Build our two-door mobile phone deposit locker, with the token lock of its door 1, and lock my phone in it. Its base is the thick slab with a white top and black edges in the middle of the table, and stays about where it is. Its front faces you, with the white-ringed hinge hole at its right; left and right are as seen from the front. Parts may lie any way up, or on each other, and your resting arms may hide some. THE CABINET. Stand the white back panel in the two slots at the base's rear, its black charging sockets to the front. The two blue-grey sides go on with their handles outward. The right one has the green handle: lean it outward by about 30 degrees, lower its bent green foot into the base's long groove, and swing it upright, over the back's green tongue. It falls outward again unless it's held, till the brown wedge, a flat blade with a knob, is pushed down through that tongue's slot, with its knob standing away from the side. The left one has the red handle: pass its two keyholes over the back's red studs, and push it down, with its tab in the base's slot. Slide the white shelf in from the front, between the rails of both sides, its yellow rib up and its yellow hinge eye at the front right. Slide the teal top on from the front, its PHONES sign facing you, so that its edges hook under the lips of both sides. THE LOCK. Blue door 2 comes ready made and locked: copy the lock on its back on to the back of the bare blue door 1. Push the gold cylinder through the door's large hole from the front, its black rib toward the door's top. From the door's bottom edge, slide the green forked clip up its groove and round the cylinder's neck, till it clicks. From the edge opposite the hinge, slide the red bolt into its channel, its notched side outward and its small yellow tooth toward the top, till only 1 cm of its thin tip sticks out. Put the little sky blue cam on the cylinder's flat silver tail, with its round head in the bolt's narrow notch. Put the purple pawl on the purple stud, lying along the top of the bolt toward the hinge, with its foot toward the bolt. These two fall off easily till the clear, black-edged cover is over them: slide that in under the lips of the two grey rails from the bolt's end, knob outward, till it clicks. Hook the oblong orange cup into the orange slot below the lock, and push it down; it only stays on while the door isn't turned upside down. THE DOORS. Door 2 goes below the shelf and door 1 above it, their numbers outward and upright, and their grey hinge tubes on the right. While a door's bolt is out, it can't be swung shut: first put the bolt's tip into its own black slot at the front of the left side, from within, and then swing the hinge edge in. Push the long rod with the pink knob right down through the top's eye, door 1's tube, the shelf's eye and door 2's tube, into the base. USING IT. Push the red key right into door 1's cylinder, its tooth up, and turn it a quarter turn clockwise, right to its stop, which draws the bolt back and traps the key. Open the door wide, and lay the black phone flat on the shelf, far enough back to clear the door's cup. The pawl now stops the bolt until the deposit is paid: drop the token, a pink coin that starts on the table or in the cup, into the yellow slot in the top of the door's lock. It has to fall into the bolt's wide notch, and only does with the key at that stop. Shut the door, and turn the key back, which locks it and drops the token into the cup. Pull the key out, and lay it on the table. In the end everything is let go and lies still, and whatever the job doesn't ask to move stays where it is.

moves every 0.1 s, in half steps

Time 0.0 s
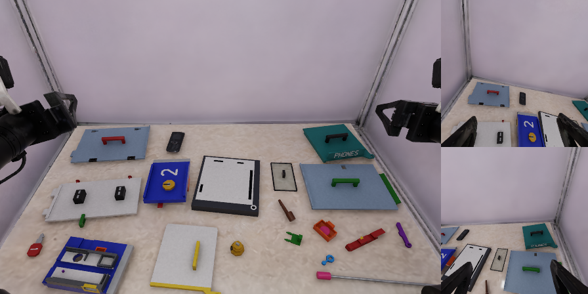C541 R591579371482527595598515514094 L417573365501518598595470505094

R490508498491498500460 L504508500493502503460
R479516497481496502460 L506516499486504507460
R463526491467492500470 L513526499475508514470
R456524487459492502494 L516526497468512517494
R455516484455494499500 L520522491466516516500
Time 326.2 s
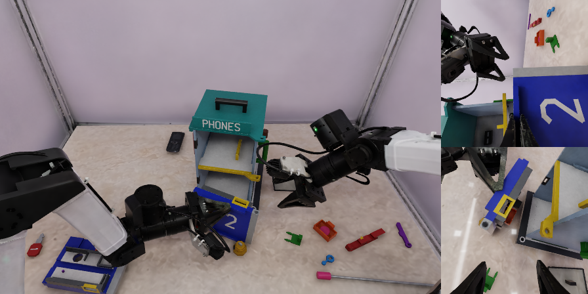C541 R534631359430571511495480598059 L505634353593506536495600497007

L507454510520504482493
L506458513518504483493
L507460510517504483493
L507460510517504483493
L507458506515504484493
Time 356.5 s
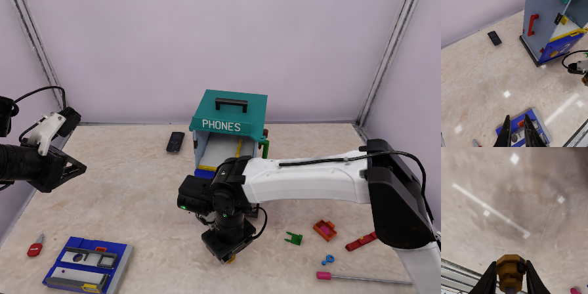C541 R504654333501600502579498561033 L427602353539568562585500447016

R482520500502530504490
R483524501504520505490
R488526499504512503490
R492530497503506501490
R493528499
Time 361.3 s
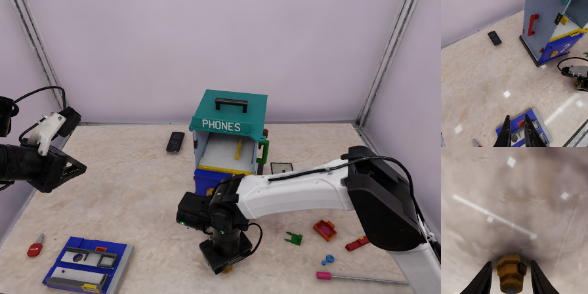C541 R502665333500600505585498552045 L427602353539568562585500447016

R501480497 L503506496494496496512
R503458496 L504512494488492493512
R511434495497502499500 L505520491478482486508
R517410494496504502500 L505530487470476483500
R536390492493508508500 L506534484465474481500
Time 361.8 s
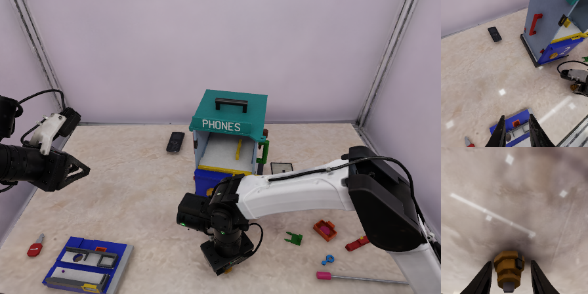C541 R504664332502600504585496552045 L428604353539570560588492453028

R548372493492510515500 L504534480466472483500
R558368493489512519500 L502532481466472485500
R576384493488512517500 L502530481467474487500
R584404496488512512500 L500530482467474487500
R589416496488510512500 L500532482467474487500
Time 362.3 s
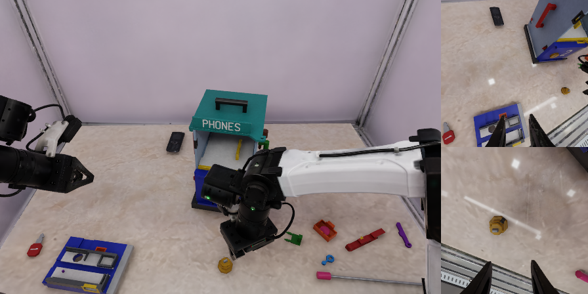C541 R513646331492600502588506547045 L428609352537577553592477469028

R564432494491508509500 L500522482476480491500
R565432498494504511500 L500522482476480491500
R569432501498502514500 L500524482474478492500
R587430501498500514500 L500528482472474491500
R566434504501498515500 L500524482477480493500
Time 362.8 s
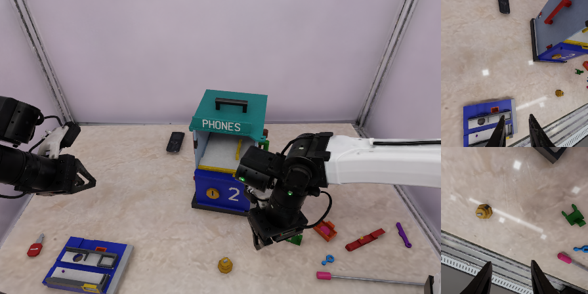C541 R526637332485599502590513541045 L429612350536580548593468484028

R563432508505494515500 L500524480477480493500
R569442505507492514500 L498526481475478494500
R585444507509492514500 L500528480472474493500
R568448508509494514500 L500524482476480496500
R565444511514490516500 L498526481476478496500
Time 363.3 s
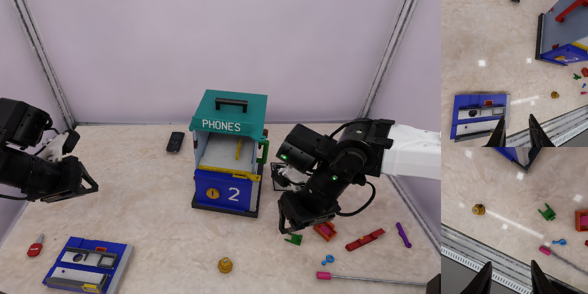C541 R538628335476597509589518542045 L429615348534584543593463499028

R568450512516488515500 L498526481476476496500
R583452516519486513500 L499530478471474496500
R562454515517490512500 L498526481477480498500
R559452517524486513500 L498526481475476498500
R561456518526484512500 L497528479474472497500
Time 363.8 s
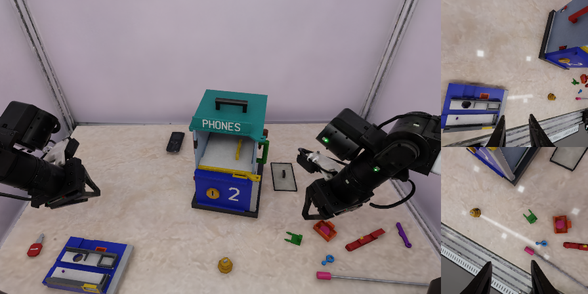C541 R549622339469593519587519546045 L430618347533587538590460514028

R567460520527486510500 L499528478472472498500
R569444529537486513500 L498532477470468497500
R561438531544484513500 L497534475466464498500
R549450525536484510500 L496530478471468500500
R548446531539484508500 L495532476470466501500
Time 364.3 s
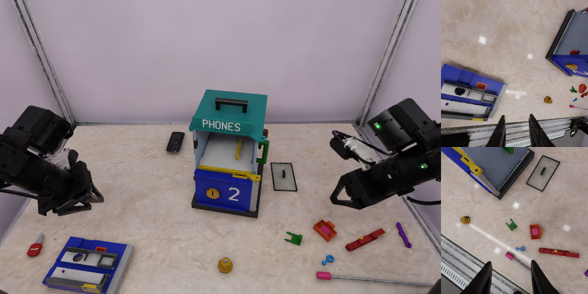C541 R563615345464586537586514550045 L431623345530591530585460535028

R546442536543482506500 L494534474470462501500
R535452528537484505500 L493530475472468502500
R534442530542484505500 L494534474470464503500
R530434530545484506500 L494534474469460505500
R530438530542486505500 L495540471468454506500
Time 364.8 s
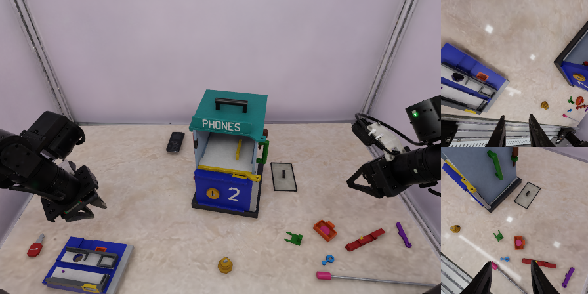C541 R572608352462576553585505553045 L432627343526594523575466556028

R526440528539488504500 L494542468466450507500
R507454514528484502500 L490544469465446510500
R496466506519484502500 L490542469466446512500
R494476501512488503500 L490542469467444513500
R493478499510490502500 L489540468469444514500
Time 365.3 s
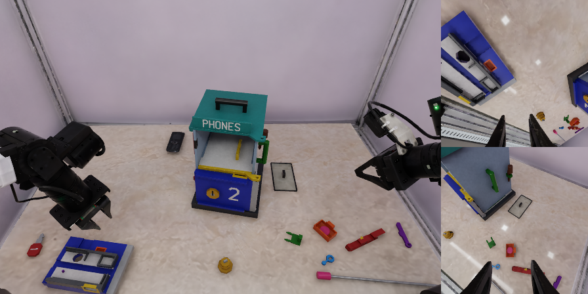C541 R575604354461569560583499556045 L434634340518597513557479580028

R495478498510492502500 L487540467470444516500
R495480498508492503500 L487540467471442518500
R496480500508494503500 L484540466472442520500
R497482499506496504500 L484540466474442521500
R498486501 L483540468479450521500
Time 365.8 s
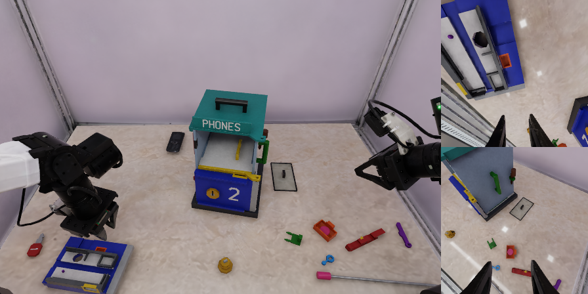C541 R575603354458568560581498558045 L435641337510599504530493595028

R498488501 L482540471483460519500
R501490502 L482536475486468518500
R501492502 L484530481491478513500
R501492502 L487524486493486510500
R501492502 L488522488495494509500
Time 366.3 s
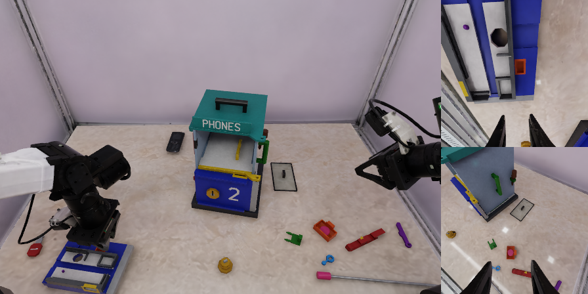C541 R574602354457567561581498559045 L435647334505600499515500599028

R501492502 L489522490495496509500
R501494502 L489522490495498509500
L488520488495498509500
L488514488495500509500
L488508488495500509500
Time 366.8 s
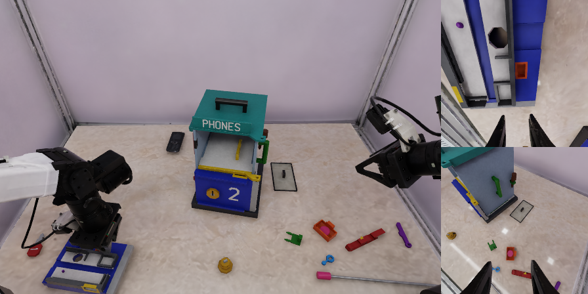C541 R574601354457566561581498559045 L435650335505600499514500599028

L488506488495500509500
L485504487495500509500
L484504485495500509500
L484504485495500509500
L486502484495500509500
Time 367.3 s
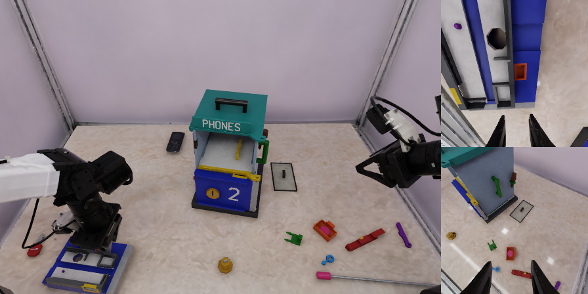C541 R574601354457566561581498559045 L435651335504600500514499599028

L490500487494500507500
L491500491495500504500
L492500493
L496500497
hold
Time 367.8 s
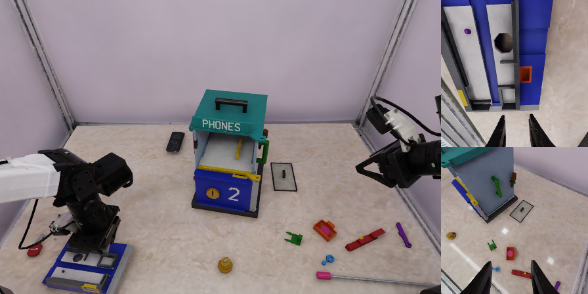C541 R574601354457566561581498559045 L434651333501600498514502599028

hold
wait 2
L504512503
L504522503
L505524502
L504524505
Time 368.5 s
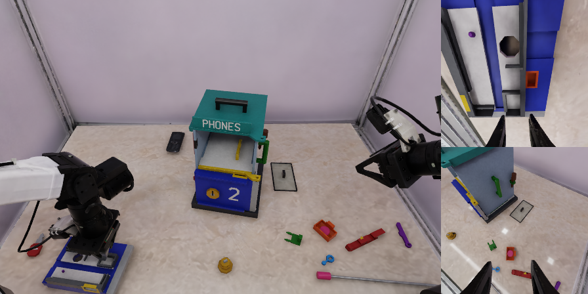C541 R574601354457566561581498559045 L433653332499600495514505599028

L509520509505498496500
L509520509505498496500
L509522509505498496500
L507522510
L507522510505498496500
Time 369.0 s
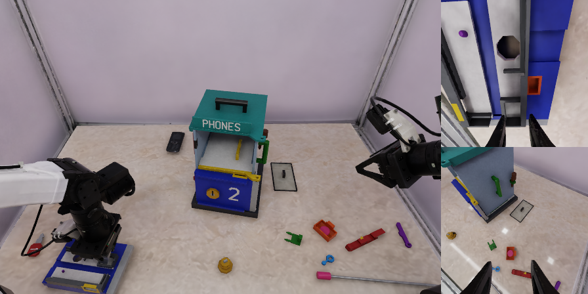C541 R574601354457566561581498559045 L433657332500600496514504599028

L509516509
L509510509
L509504509
L506502508
L505502506
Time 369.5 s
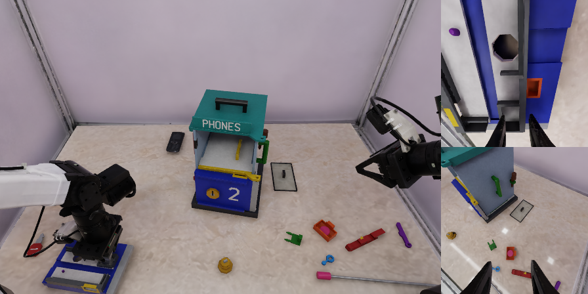C541 R574601354457566561581498559045 L433658332500600496514504599028

L505502506
L504502505
L504502503
hold
hold
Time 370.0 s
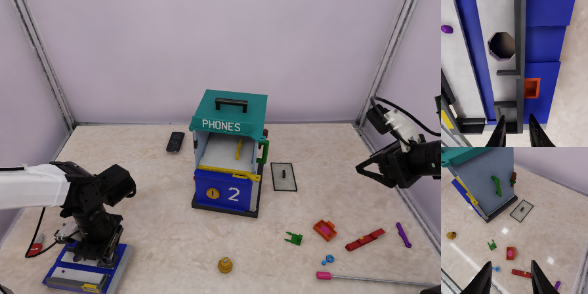C541 R574601354457566561581498559045 L433659333501600498514502599028

hold
L502498499500500500472
L502498499500502500472
L502498499500502500485
L500498500500500500494
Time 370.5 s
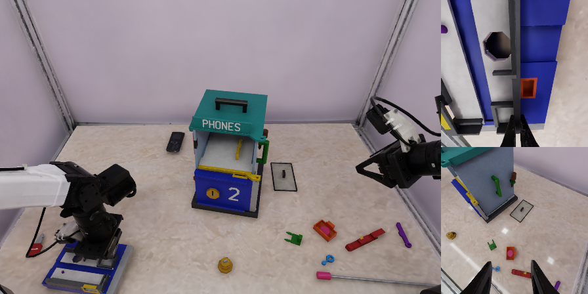C541 R575601354457566561581498559045 L434659333501600498514502599007

L499498498500500500494
L502498499500500500494
L500498500
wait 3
R477516502499492503514 L503472501
R455532503496484506514 L502446499
R432550501494478511509 L502424499500502500494
R420568498492474515500 L504410503
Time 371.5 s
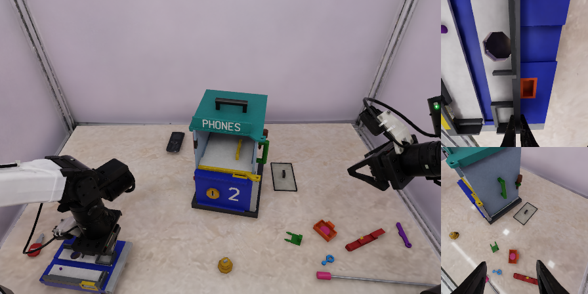C541 R570603354453566559577499563058 L434653334502600499513501599007

R413580494486472518500 L502412499
R434554496490478516500 L496438491
R432548488492478517500 L498456486495514503494
R429550480493476519500 L501466484496522502494
R419562468490470520500 L509466487498530501494
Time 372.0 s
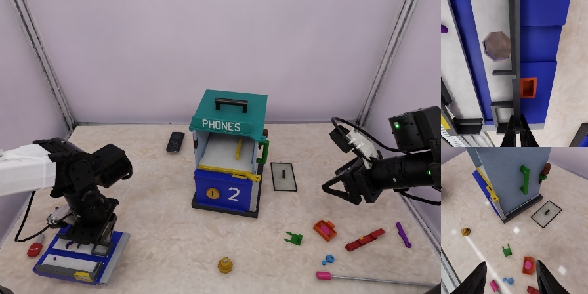C541 R558615353442566547568507573058 L434645333501600498517502599007

R434554471490476516500 L513468494500528500494
R436554468488476517500 L514472496502532499494
R437554461489476519500 L514478496502534499494
R430566449486472518500 L515482495501538497494
R443558454487476515500 L514482498501532497494
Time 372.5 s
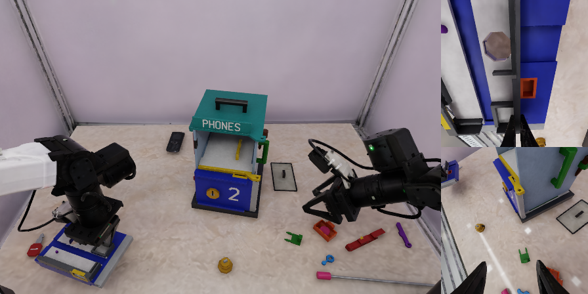C541 R548625347432565534556516581058 L436643332500600497533503594007

R448554449487476515500 L517482499501534497494
R450550444488476517500 L520482500502536499494
R445562431485470516500 L521484497502540499494
R456554439484474514500 L517486499502534499494
R461552436484476512500 L515488499500534500494
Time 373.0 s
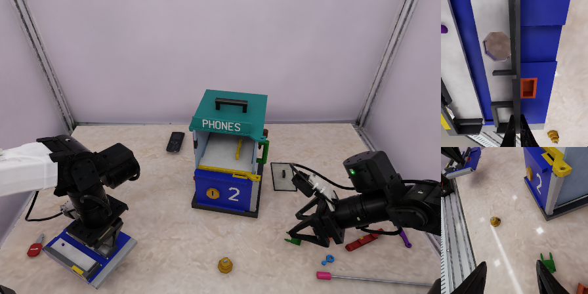C541 R540634339425563521544524586058 L438642332501600498549502587007

R465548430484476514500 L515488499500536500494
R464558413483470515500 L520488500500540500494
R473552424483474510500 L518488500500534500494
R480550423483476510500 L518488500500536500494
R480544419484474512500 L520488500500538500494
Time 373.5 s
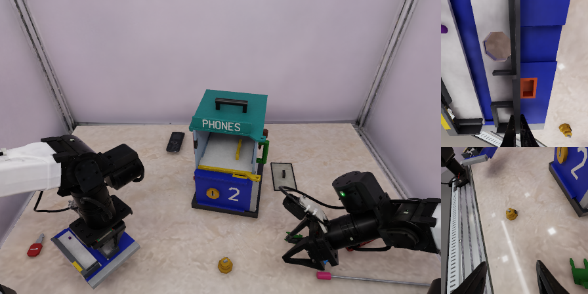C541 R535642329421561507532532589058 L440641331500600498564502577007

R484550408483472510500 L521488497500540500494
R491550409482472508500 L525488497500548500494
R495542418483476510500 L527488496502554499494
R499526441486482509500 L530488497501560497494
R500518458490488507500 L530488497501564497494
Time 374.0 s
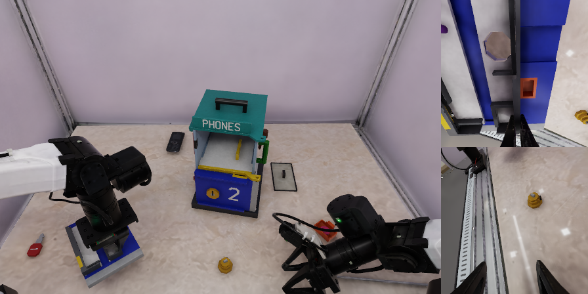C541 R533649317419558493520538590058 L443641330499600497582502557007

R501508473492492506500 L531486496501564497494
R503510474493492503500 L532486498502566499494
R505514473492492502500 L533486495502566499494
R507516472491492500500 L531488496502566499494
R509514476493494499500 L530488497502566499494
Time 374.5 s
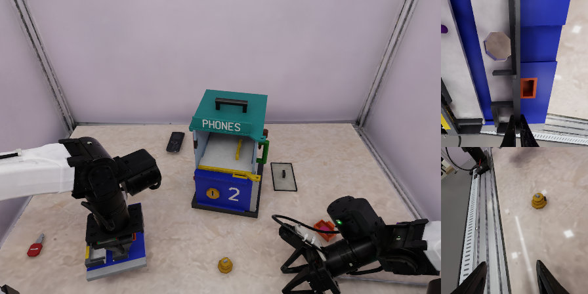C541 R533649316418557490517540590058 L447641329499600497597502525007

R506508484496496500500 L530488497502566499494
R503502492 L532486498502566499494
L534486497502566499494
L534486497501566497494
L532488498503566496494
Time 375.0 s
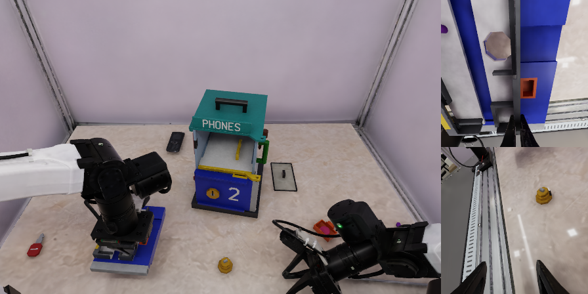C541 R534650314419557488516542589058 L452640328498600498599502489007

L532488498503566496494
L534486497503566496494
L537486498503566496494
L537486498503566496494
L536486496503566496494
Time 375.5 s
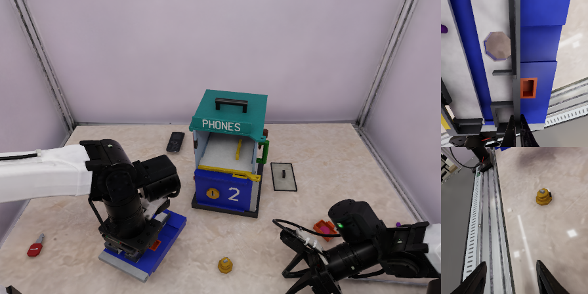C541 R534650314418556488516542590058 L456639327497600498589502455007

L536486496503566496494
L536486496503566496494
L536486496503566496494
L536486496503566496494
L536486496503566496494
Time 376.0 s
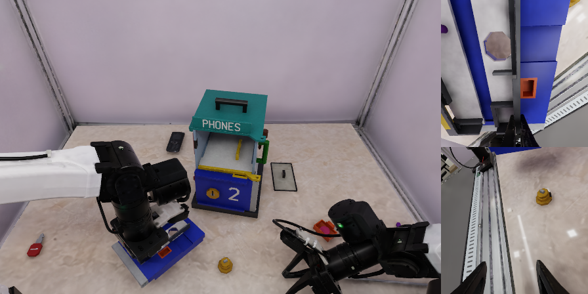C541 R534650314418556488516542590058 L461639325497600499568501427007

L536486496503566496494
L536486496503566496494
L538486496503566496494
L539486497503566496494
L539486497503566496494
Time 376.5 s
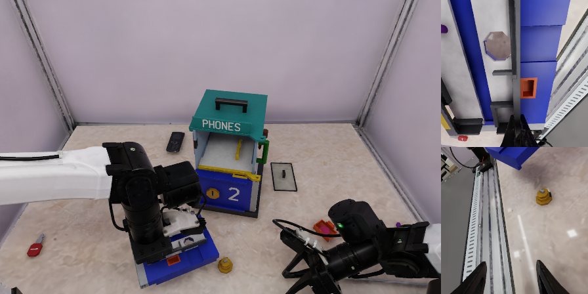C541 R534650314418556488516542590058 L466638324497600499538501408007

L536488496503566496494
L536488496503566496494
L536486496505566496494
L538486496505566496494
L538486496504566494494
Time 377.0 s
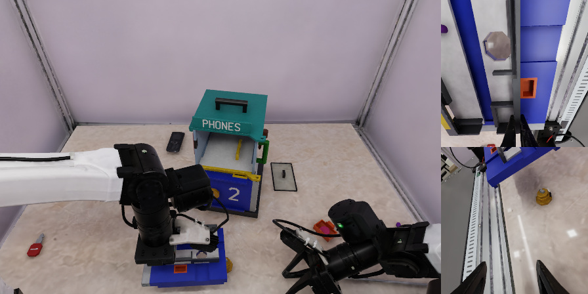C541 R534650314418556488516542590058 L471638322497600500504500400007

L534498497503560496494
L530508499503552496494
L525508502503538496494
L524510504504526494494
L523512507504518494494
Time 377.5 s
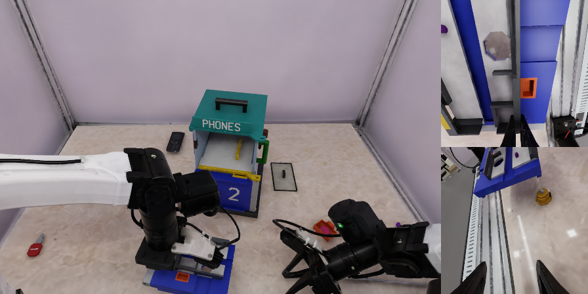C541 R534650314418556488516542590058 L474639321497600500481499402007

L520516506504512494494
L516522506502508495494
L512526503503508496494
L512526503503506496494
L515520504503506496494
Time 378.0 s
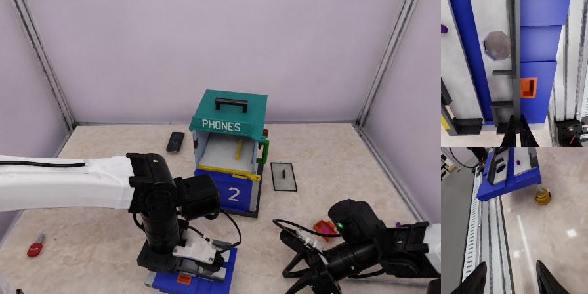C541 R534650314418556488516541590058 L474642321498600500479500402007

L515514504503506496494
L515510504503506496494
L512506503503506496494
L510506502503506496494
L510506502503506496494
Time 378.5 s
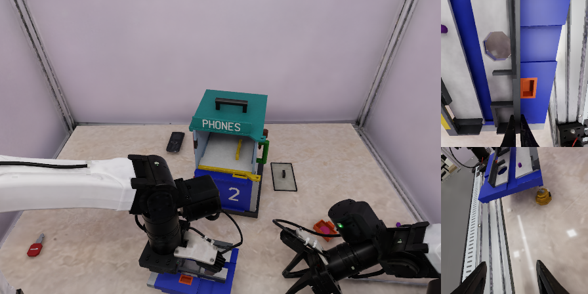C541 R534650314418557488516541590058 L475643322499600501479500402007

L510506502
L507504501
L505502502
hold
hold
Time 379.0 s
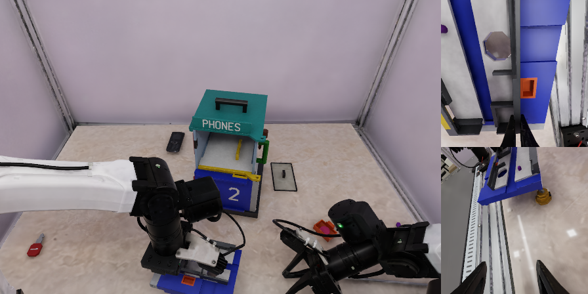C541 R534650314418557488516542590058 L476644322500600501476501403007

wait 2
L508506523
L517510545
L530514568
L540506581
L539494574505496491494
L533496557505498491494
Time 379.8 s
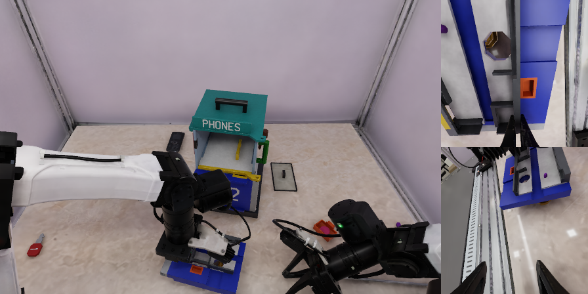C541 R534650314418557488516542590058 L480649331497600500476499403007

L525502544504498494494
L521500535502498495494
L516504530502498495494
L514502525504498494494
L512500521503498492494
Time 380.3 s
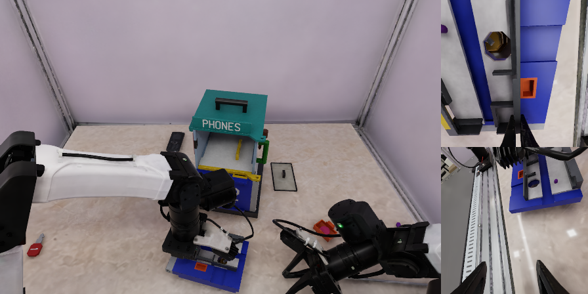C541 R534650314418557488516542590058 L482652334497600500475500403007

L511504519504496494494
L505510515502496495494
L501510513
L497514512
L497514512
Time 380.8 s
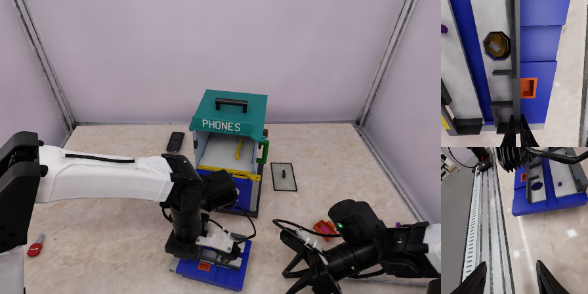C541 R534650314418557488516542590058 L483654334499600502475501403007

L497512512
L496508511
L496504511
L495504509
L493504510
L493504510
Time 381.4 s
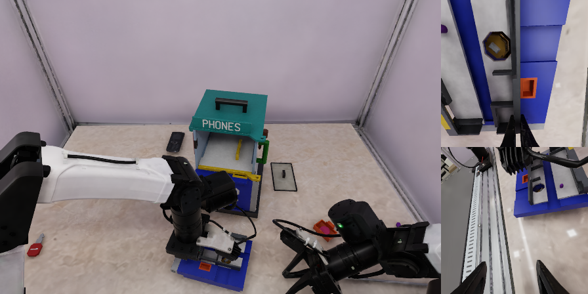C541 R534650314418557488516542590058 L484655335500600502475502403007

L493504508
L494504505
L496502500
L495502498
L496502497
L496502497
L496502497
L496502497
L496502497
L496502497
L496502497
L496502497
L496500502
L498498505
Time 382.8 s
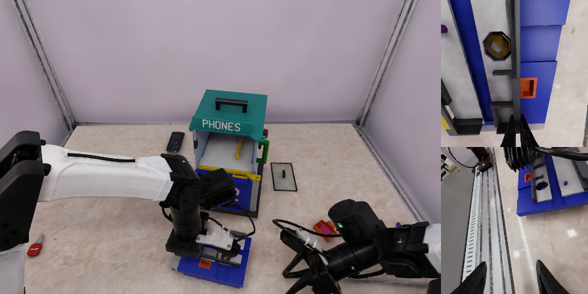C541 R534650314418557488516542590058 L484655336501600502477502403007

L500500509
L501502511
L501500511
L502500508
L502500508
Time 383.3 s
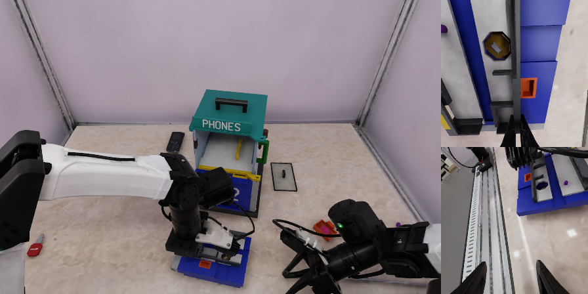C541 R534650314418557488516542590058 L483655336502600500477500403007

L502500508
L502500508
L502500508
L502500508
L502500508
L499500507
